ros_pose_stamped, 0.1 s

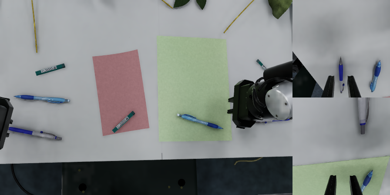R 240 -193 44, 1 10 -99, -99 11 0, 22. L 182 381 51, -5 -19 -98, 98 -22 0, 22. Camera 142 201 860, 14 -19 -97, -1 -98 19
right_pose: {position: {x: 0.2401, y: -0.1931, z: 0.0436}, orientation: {x: -0.667, y: 0.743, z: 0.034, w: 0.037}}
right_gripper: {position: 0.0221}
left_pose: {position: {x: 0.1824, y: 0.3807, z: 0.0512}, orientation: {x: 0.777, y: 0.621, z: -0.078, w: 0.059}}
left_gripper: {position: 0.0217}

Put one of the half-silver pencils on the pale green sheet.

right_pose: {position: {x: 0.2402, y: -0.1927, z: 0.0432}, orientation: {x: -0.668, y: 0.743, z: 0.034, w: 0.037}}
right_gripper: {position: 0.0219}
left_pose: {position: {x: 0.1816, y: 0.3783, z: 0.0402}, orientation: {x: 0.774, y: 0.625, z: -0.080, w: 0.063}}
